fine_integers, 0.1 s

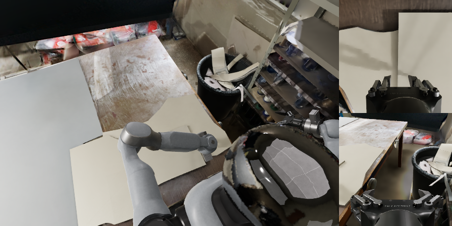R 280 -589 185, 78 24 -58, 28 -96 -1, 102. L 368 -162 34, 37 -16 -91, 7 99 -15, 42. Camera 0 189 1119, 50 -23 -84, -42 -91 0
27985,-58936,18526,-26473,-3770,-13621,10180,36841,-16167,3445,573,27462,-2247,4206

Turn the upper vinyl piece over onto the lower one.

27980,-58946,18519,-26488,-3757,-13629,10180,36848,-16047,3225,582,27469,-2221,0
